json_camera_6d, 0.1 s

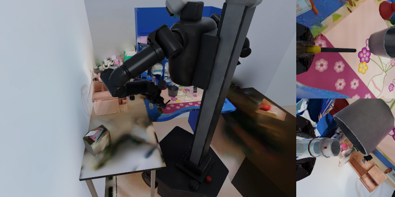R 188 -171 1370, -99 2 15, -15 -9 -98, 38. L 108 63 1247, 34 38 86, 82 33 -47, 17. Camera 795, 0 -81 -58
{"right": {"position": [0.188, -0.171, 1.370], "rotation": [0.006, 0.996, -0.089, -0.155, -0.087, -0.984], "gripper": 0.038}, "left": {"position": [0.108, 0.063, 1.247], "rotation": [0.458, -0.866, 0.202, 0.822, 0.326, -0.468], "gripper": 0.017}}

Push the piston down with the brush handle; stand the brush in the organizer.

{"right": {"position": [0.192, -0.171, 1.372], "rotation": [-0.008, 0.926, -0.378, -0.180, -0.373, -0.910], "gripper": 0.000}, "left": {"position": [0.108, 0.063, 1.248], "rotation": [0.458, -0.866, 0.201, 0.822, 0.326, -0.467], "gripper": 0.000}}
